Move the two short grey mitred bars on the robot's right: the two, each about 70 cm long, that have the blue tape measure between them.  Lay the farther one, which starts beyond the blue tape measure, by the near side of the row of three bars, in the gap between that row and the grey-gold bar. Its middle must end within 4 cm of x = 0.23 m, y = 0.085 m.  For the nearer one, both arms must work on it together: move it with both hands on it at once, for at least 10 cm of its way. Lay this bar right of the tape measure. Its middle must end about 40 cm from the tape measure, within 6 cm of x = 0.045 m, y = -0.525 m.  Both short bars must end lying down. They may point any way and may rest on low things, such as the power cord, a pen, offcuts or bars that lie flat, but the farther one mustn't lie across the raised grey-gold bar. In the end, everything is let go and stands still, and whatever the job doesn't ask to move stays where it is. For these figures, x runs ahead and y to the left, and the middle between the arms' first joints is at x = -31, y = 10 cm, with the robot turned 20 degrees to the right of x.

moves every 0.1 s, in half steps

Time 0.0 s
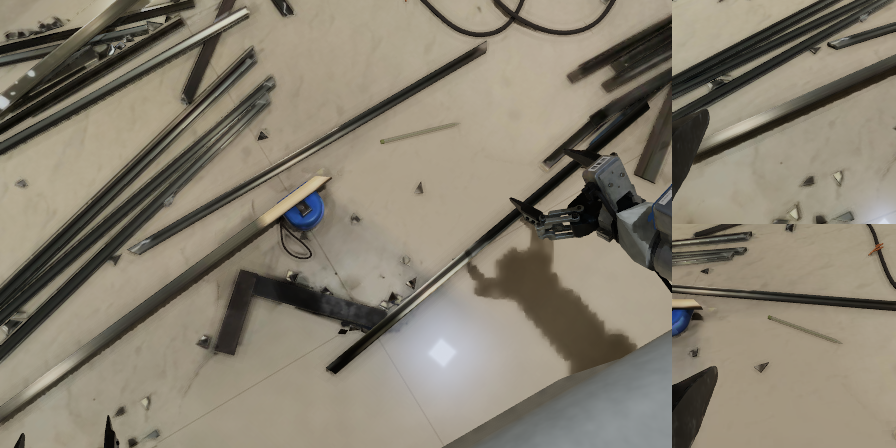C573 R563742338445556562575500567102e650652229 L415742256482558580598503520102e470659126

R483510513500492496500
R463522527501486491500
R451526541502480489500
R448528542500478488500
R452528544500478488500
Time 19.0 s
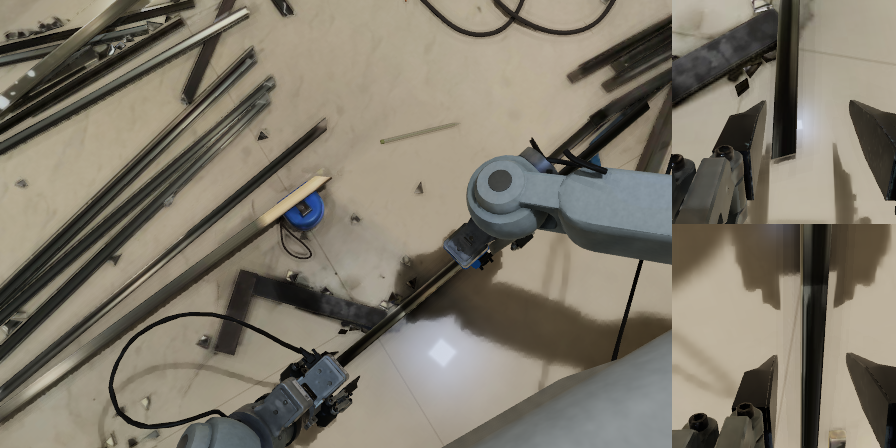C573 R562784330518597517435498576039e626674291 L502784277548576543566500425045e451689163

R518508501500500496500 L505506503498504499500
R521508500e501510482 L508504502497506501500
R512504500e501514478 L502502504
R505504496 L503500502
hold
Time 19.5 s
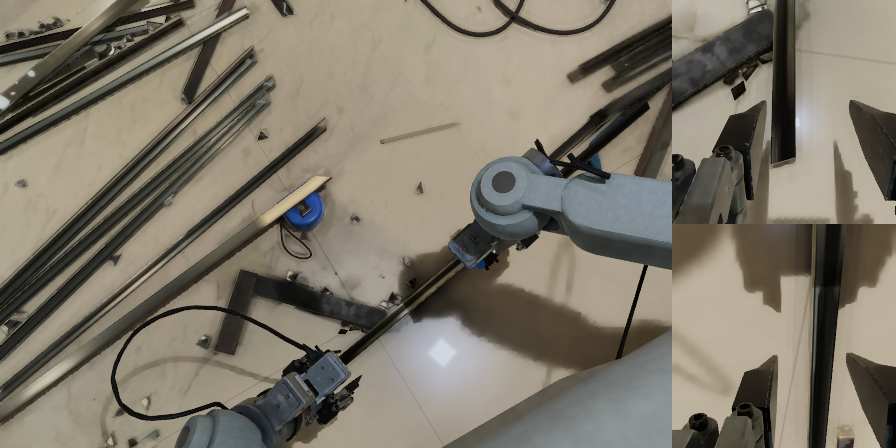C573 R564784331520596517435500576039e627675289 L503784277549577541564500423045e451690165

hold
hold
hold
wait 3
R498510508501502498500 L491510508
R493520517 L483520518500502500500
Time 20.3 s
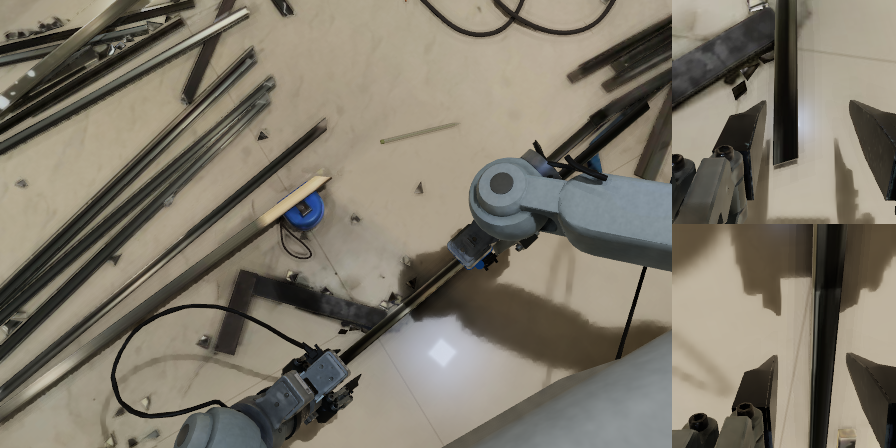C573 R564786331521596517436500577039e626676288 L502786278549577540564500423045e451691166

R496528519 L487532518
R506534517 L498538515
R510536510e488522477 L507540508
R509536505e488524472 L508536507
R509528501 L504526505
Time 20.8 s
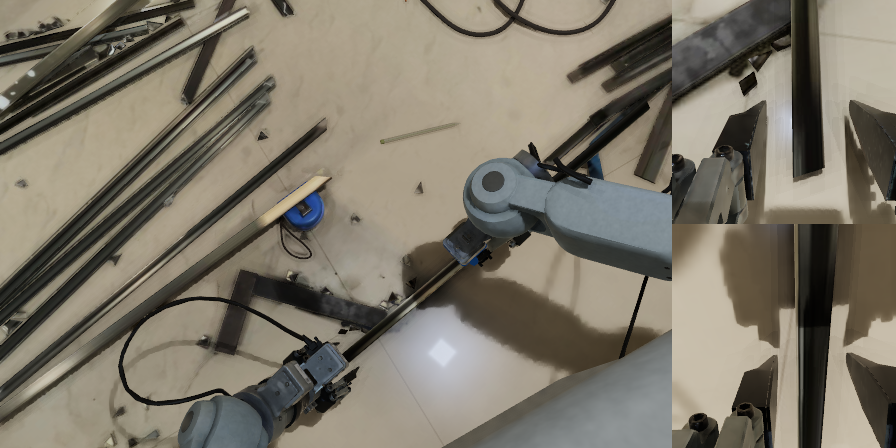C573 R565794334521596518436500577039e622681285 L502794281550577540563500423045e453694171

R510518503 L503518502
R503508502500502500489 L501510503500500500483
R500504500500502500489 L501504503501500498483
R500502500500502500463e499508486 L499500502503500499460
R500500500500500500469e501506487 L499500502500500500469
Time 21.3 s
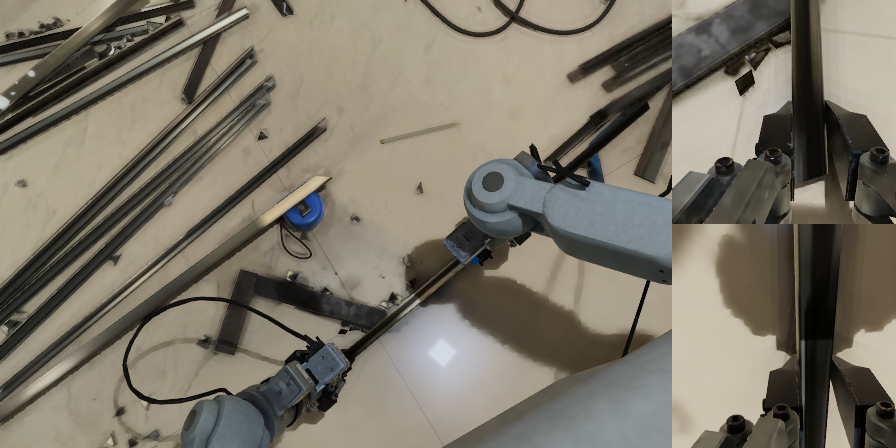C573 R566796335521596518436500577017e621683284 L503796282550577540563500422016e454695173

R502500497499500502482 L498500499500500500483
R501500498499500502485 L498500499500500500485
R501500498500500500485 L498500499500500500485
R501500498500500500485 L498500499500500500485
R501490498 L498492499
R501482498 L498482499
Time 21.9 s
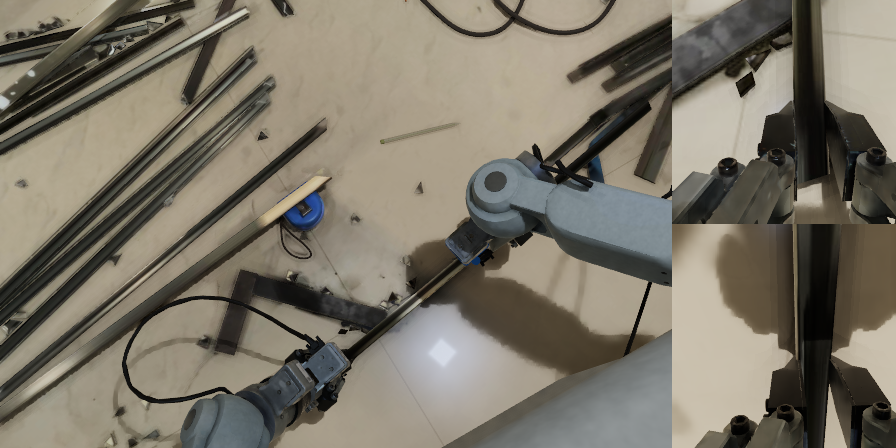C573 R566795335521596518436499577016e622682283 L503795282550577540563500422016e453694172

R499464497 L498464499
R498452499 L498452499
R497468501 L497468501
R497488501e502502492 L497488501
Re500504493
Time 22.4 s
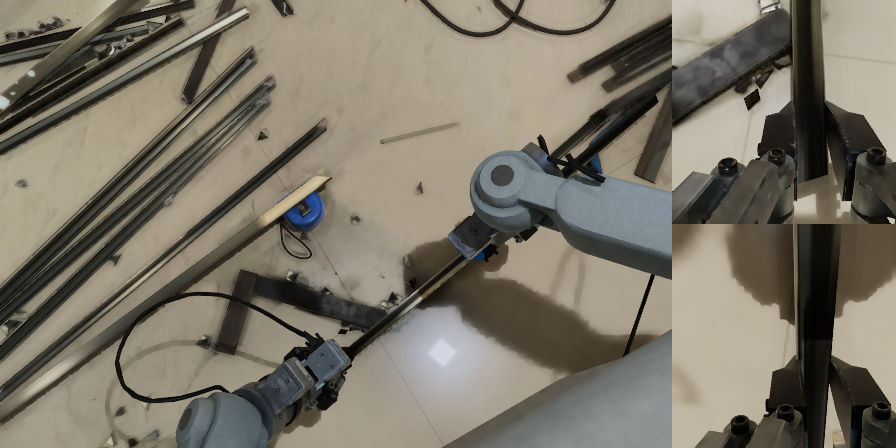C573 R566789335521596518436499577015e624680284 L503789282550577540563500422016e452693170

hold
hold
hold
R502486520500498500490 L508486514500496500490
R506472542500494500490 L516474528500492500490
R508470567500492500490 L525472544503490499490
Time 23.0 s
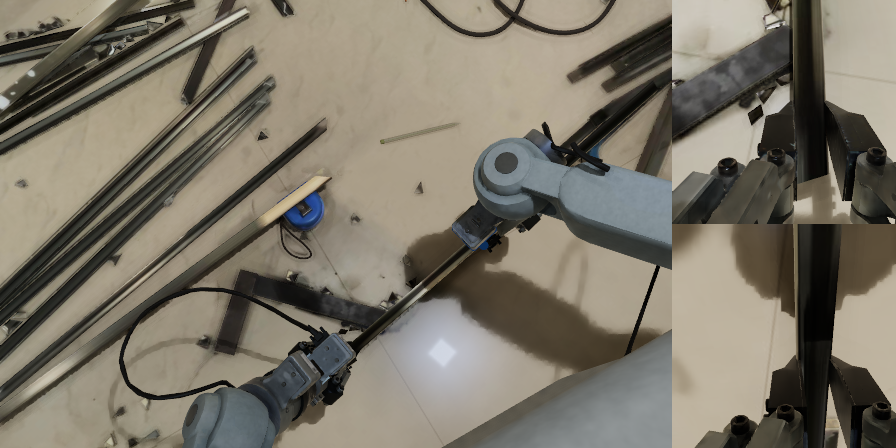C573 R566786340520596518434500575015e624679286 L505786285549577541566499425016e454694171

R506476573500490500490 L528478551503490499490
R509478577501490498490 L530482552500490500490
R506486550 L519486534502494501490
R506492550503494499490 L521492535503494499490
R511496562500492500490e493484533 L530496545501490498490
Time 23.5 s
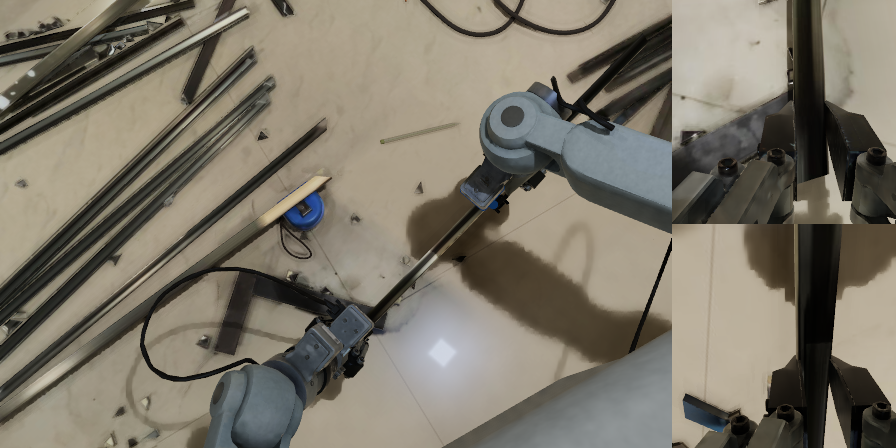C573 R567783354519596520428500569015e623677291 L511783294545577546571499430016e460697175

R513492577500490500490e490480538 L535494555500488500490
R508492551503494499490 L521494535502494501490
R507498548501494498490 L521500535502494501490
R509502561501490498490 L530504545500490500490
R511498578501490498490 L535500555501488498490
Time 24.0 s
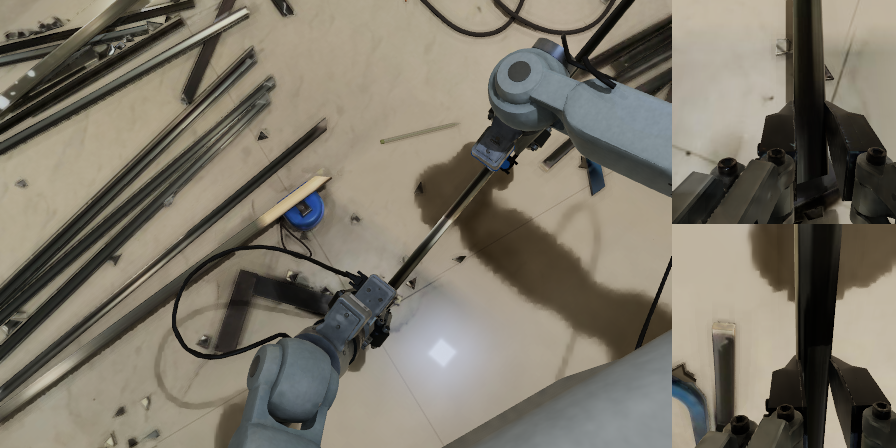C573 R569782369517596522422500563015e620675298 L518783305541576550577500437016e469701182

R505498547 L520500533501494498490
R505500547500496500490 L521504535502494501490e508506530
R508504562502492501490 L529508546500490500490e516510541
R512504576503490499490 L537506556500490500490
R507502548501494498490 L522504534
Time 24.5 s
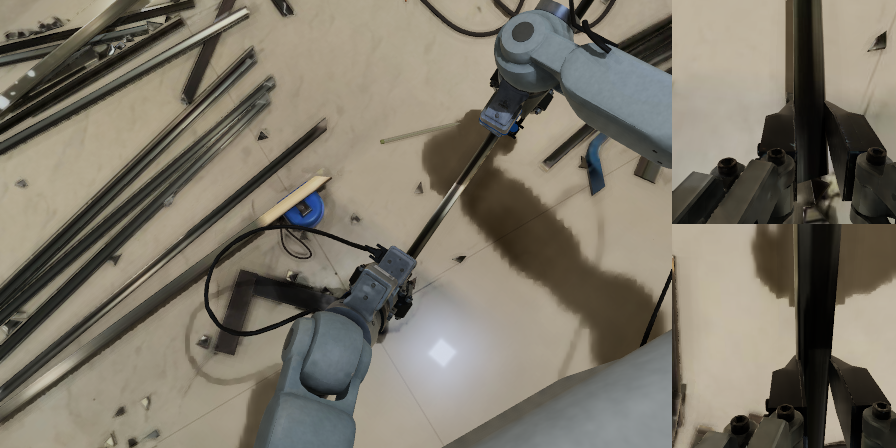C573 R571783383515596524418499557015e614674304 L524784315538576553582499443016e475703190

R508504546501494498490 L524506535500494500490
R508510562501490498490 L530512547502490501490
R512508576501490498490 L538514559502490501490e521504556
R508506546 L521508535e492502542
R508506539500496500490 L519508532500496500490
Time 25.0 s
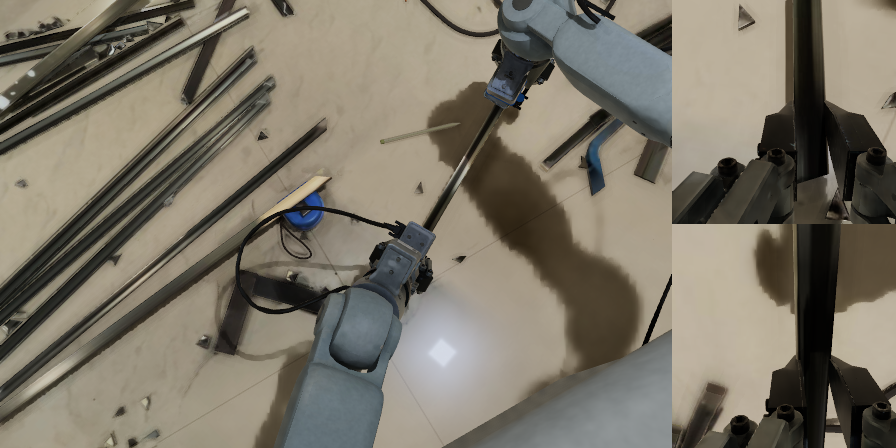C573 R572785396514596525414499551015e607674309 L530786325534576556586500449016e480704199

R506510545500494500490 L524512535500494500490
R509506549501494498490 L526510538500494500490e506500545
R504504533 L514506524e486500533
R503512518 L504512516
R502518513 L503520511
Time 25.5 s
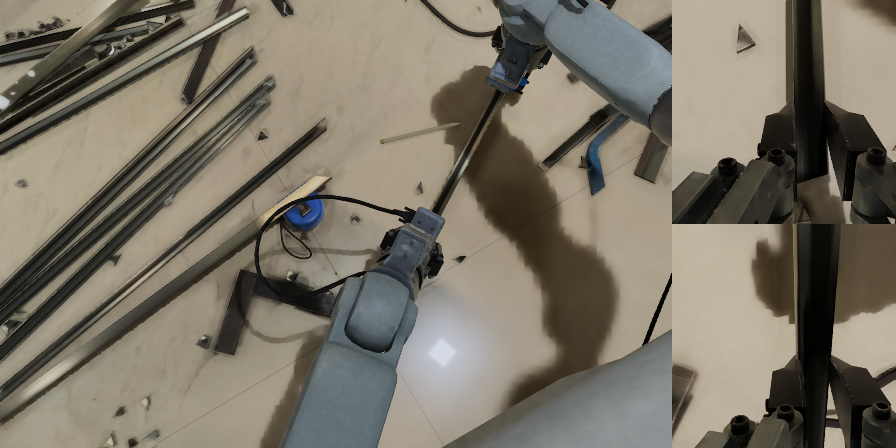C573 R573788404513596526412499548016e600674313 L534789331532576557588499452016e480704207

R505518512 L505520512
R504510509 L504514509e479498525
R503508506 L503512506e476498521
R498510503 L500512504
R499514502 L499514502
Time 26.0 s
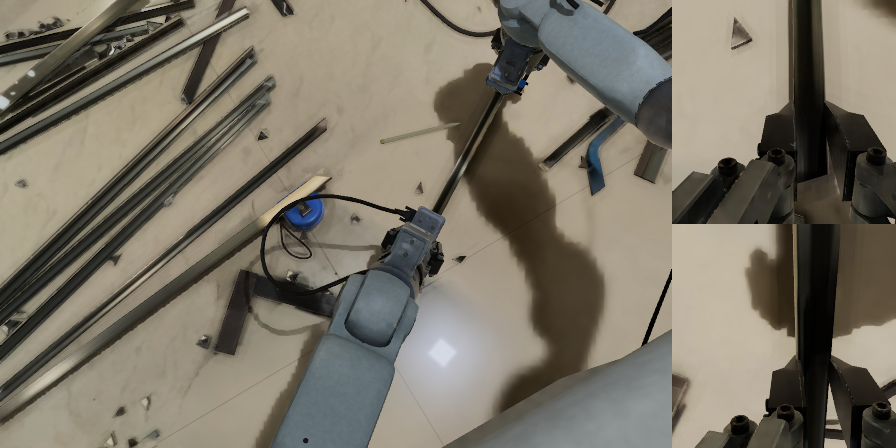C573 R573792405513596526412499548016e596674314 L534793332532576557588499452016e477704211

R499510502 L500512500
R501506503 L502508501e478496518
R501504505 L502508504e474496522
R497502505 L497506505
hold
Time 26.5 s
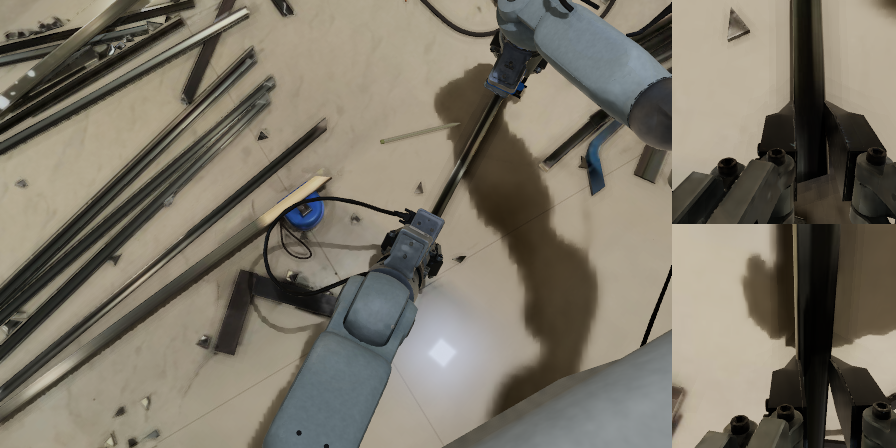C573 R573794405513596526412499548016e594675314 L535795332532576557588499452016e474703214

hold
R498498503
hold
hold
R499498502500500500521 L500500500500500500521
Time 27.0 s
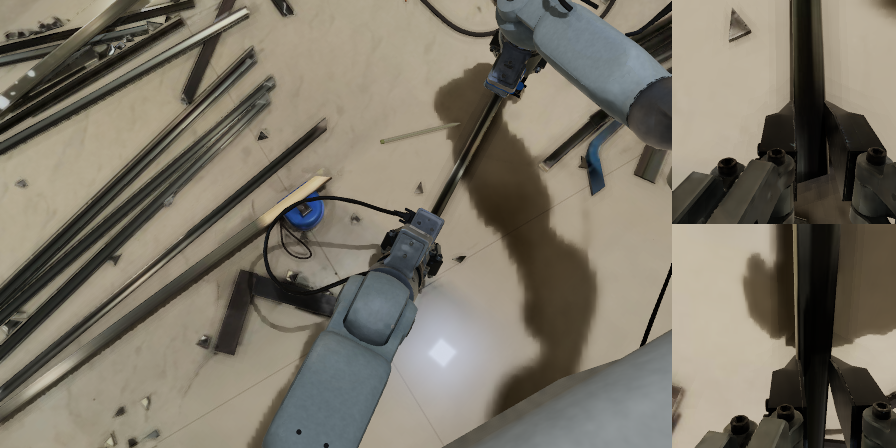C573 R573794405514596526412499548016e594675314 L534795332532576557587499452017e474703214

R499498502500500500521 L500500500500498500521
R500500500500500500518 L500500500500498500518
R501500498500500500505 L504498498500500500505
L505498499
L505498499
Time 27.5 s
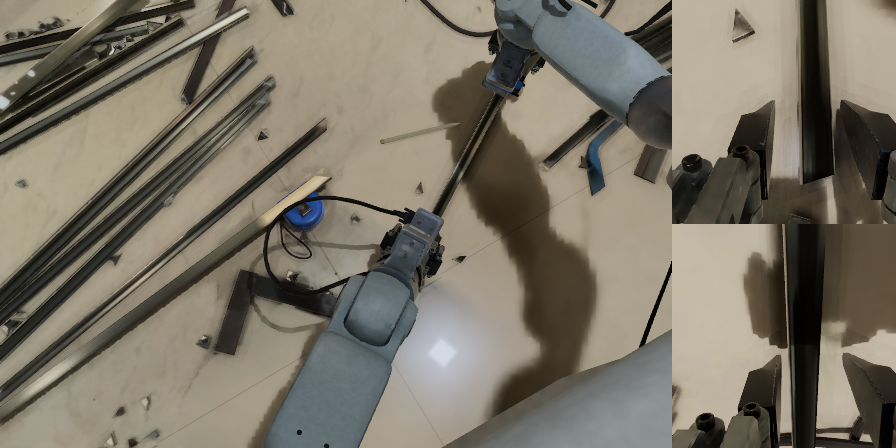C573 R573793405513596526412499548035e594674314 L534795333531576557588500452036e474703213

R503502499 L504500498
R502492497 L500492493
R501482494 L498484487
R494454487 L487462470
R489430480 L480442454e444498449
